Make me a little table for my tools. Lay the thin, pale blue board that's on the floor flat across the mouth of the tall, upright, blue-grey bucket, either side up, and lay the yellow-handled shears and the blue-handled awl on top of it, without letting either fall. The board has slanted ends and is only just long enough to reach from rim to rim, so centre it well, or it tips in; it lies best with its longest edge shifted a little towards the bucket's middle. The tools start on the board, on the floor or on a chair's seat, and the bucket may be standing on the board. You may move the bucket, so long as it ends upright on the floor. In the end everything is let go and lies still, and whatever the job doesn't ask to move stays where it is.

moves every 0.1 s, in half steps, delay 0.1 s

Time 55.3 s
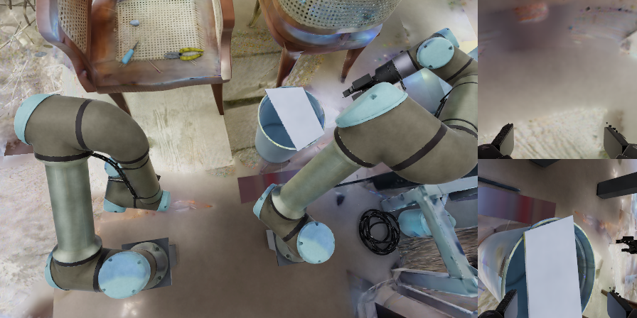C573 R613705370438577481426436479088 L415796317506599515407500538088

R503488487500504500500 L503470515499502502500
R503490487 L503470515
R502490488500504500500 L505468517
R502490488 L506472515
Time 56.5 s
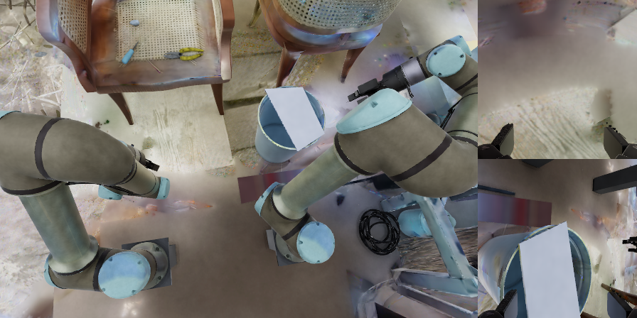C573 R615701363437576486425436484088 L417780325505599512408500539088

R503490487500504500500 L505474517
R503490487501504498500 L503474518
R503490487 L505472519
R503490487500504500500 L505470519
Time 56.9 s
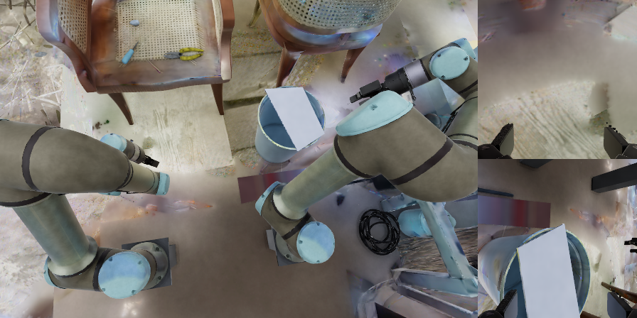C573 R615700361437577487425436485088 L418775328505599512408500539088

R503490487500504500500 L505470519499502502500
R501490486 L502470520
R503490487501504498500 L505470519
R504490488500504500500 L503474518
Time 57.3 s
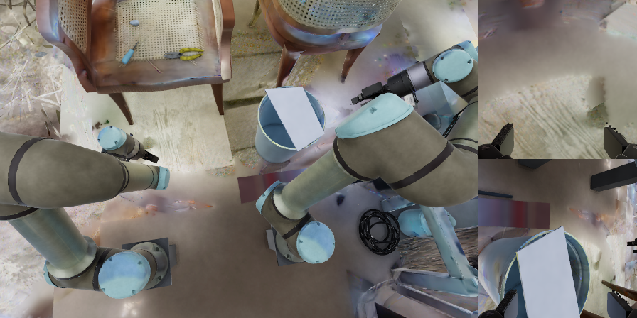C573 R616698359437577488424436487088 L418770331505599511408500539088

R504490488 L503474518
R502490488500504500500 L502474520
R503490487501504498500 L502472520
R503490487500506500500 L504472521
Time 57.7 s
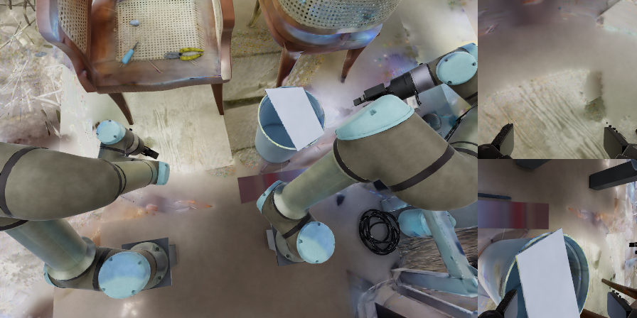C573 R617697356437577490424436489088 L419766334505599511408500539088

R504490488 L502472520499500502500
R503490487502504501500 L504472521
R503490487501504498500 L504472521
R502490488 L503474518
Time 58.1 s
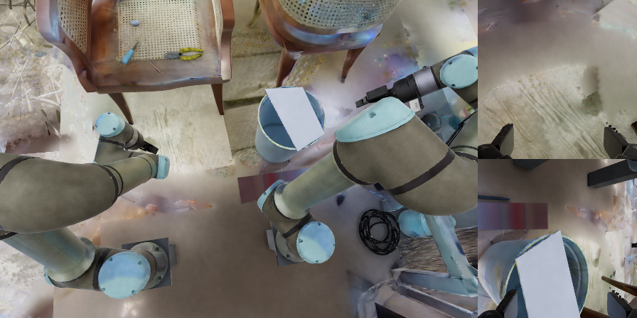C573 R618696354436577492424436491088 L419761337504599511408500539088

R503490490500504500500 L502474520
R503492487 L502474520
R504492485500504500500 L503474522498502499500
R503490487 L503474522
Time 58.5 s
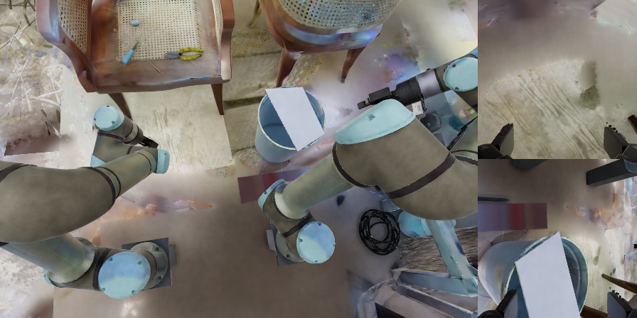C573 R618694352436577493424436492088 L420756341504599510408500539088

R504490485500504500500 L503472522
R503490487500504500500 L503472522
R503490487500506500500 L503472522
R503490490 L501476521499500502500
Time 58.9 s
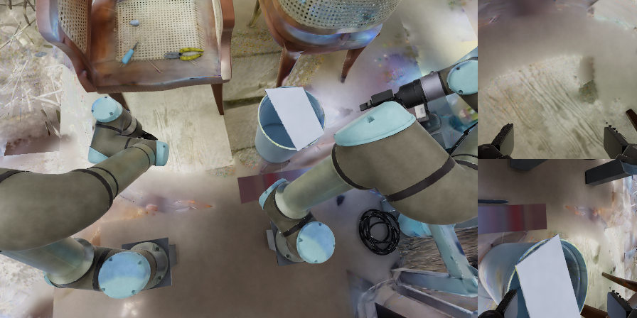C573 R619693350436577494423436494088 L420752345505599510408500540088

R503492487 L501476521
R503492487500504500500 L501476521
R503492487 L501474524
R503490487500504500500 L501474524
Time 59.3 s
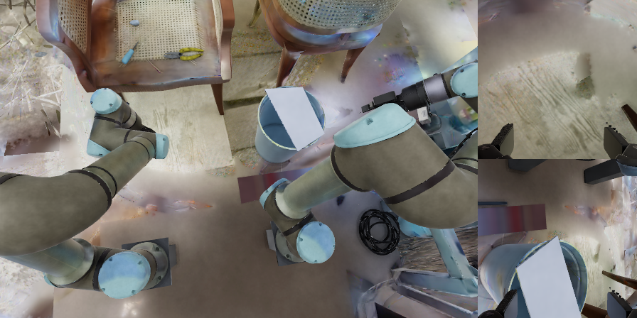C573 R620692347436577496423436496088 L420748348504600509408500540088

R503490487500504500500 L501474524
R504490485 L501474524
R504492485500504500500 L501474524499500502500
R503492487 L501478521
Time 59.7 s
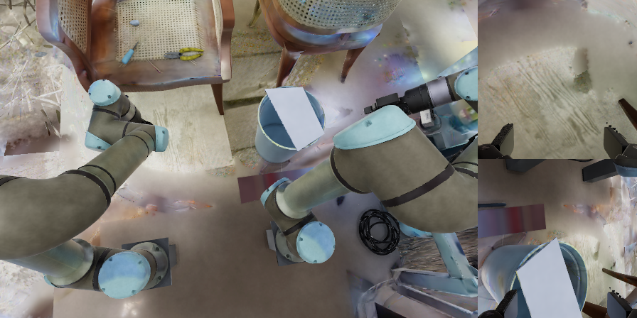C573 R621691345436577497423436498088 L420743352504600509408500540088

R503492487500504500500 L501478521
R503490490 L501478524
R504490488501504498500 L500476528
R503490487501504498500 L500476526
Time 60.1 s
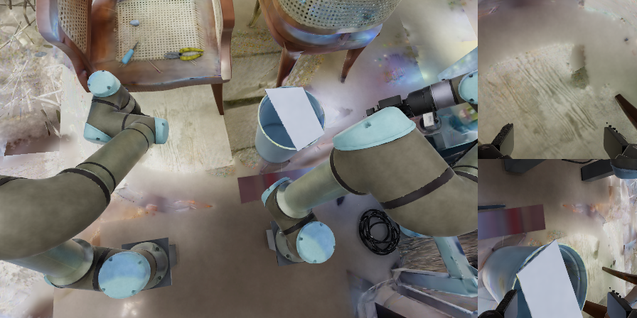C573 R622689343436577499423436500088 L421739357503600508408500540088

R504492485501506498500 L498478524497502500500
R503492487 L498478524
R504492488500504500500 L500478526
R503490490 L501482521
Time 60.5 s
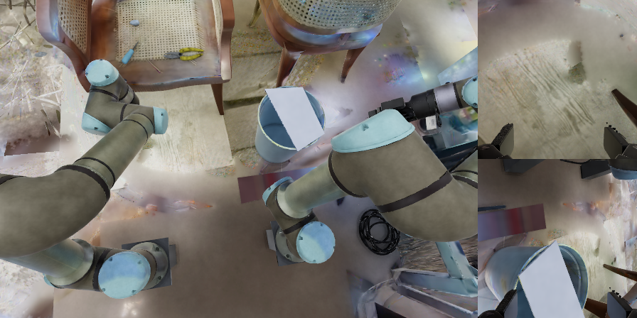C573 R623688341436577501423436502088 L420735361503600507409500541088

R504492488500504500500 L500482523
R503492487 L498482524
R504492485500504500500 L499480527
R503490487500504500500 L499480527
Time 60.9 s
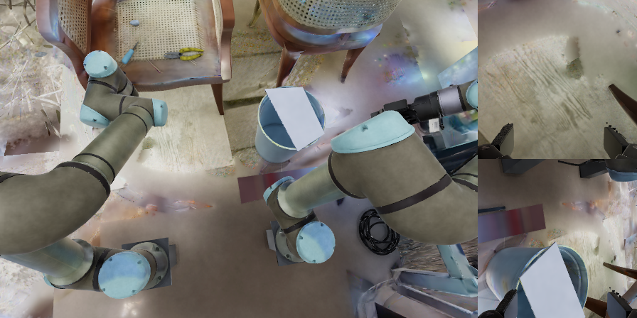C573 R624687339436577502423436503088 L420732365503600507409500541088

R504490485 L499480527
R503490487500504500500 L499482527
R503492487 L498482524499500502500
R503492487500504500500 L500484523
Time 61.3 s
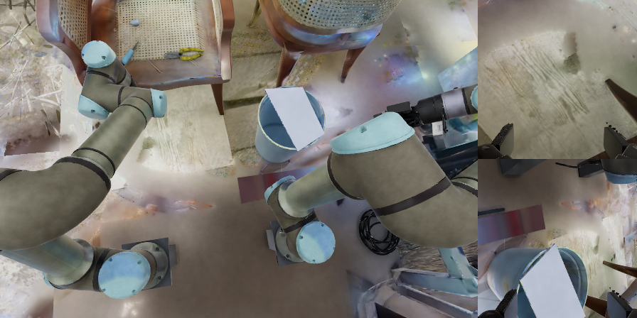C573 R625686336436577503423436505088 L420728370503600507409500541088

R503492487 L498482524
R503492487500504500500 L499484527
R503492487500504500500 L498482529497502500500
R503492487500506500500 L496484527
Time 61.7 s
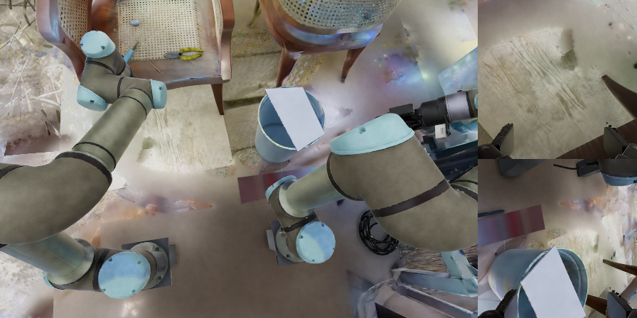C573 R626684334436577505423436507088 L420725375502600506409500541088

R504492488 L496484527
R504492488500504500500 L497484526
R503490487 L499482527
R503490487501504498500 L498484524
